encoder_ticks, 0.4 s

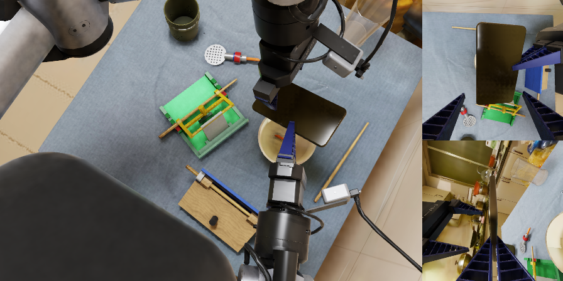R joints 24 -23 22 -127 -7 3 -18, 363 -112 235, 94 32 -9, 3 -34 -94, 8. L joints -91 26 -58 -59 96 85 127, 414 -65 268, -15 -36 -92, -99 2 15, 94. Camera 167 -56 904, 14 9 -99, 52 -85 0
2323,1791,2303,603,1964,2078,1841,8,1014,2338,1389,1380,3137,3016,3489,94

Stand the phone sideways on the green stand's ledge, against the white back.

2365,1811,2294,607,2077,2020,1730,0,1014,2338,1388,1380,3137,3016,3490,96
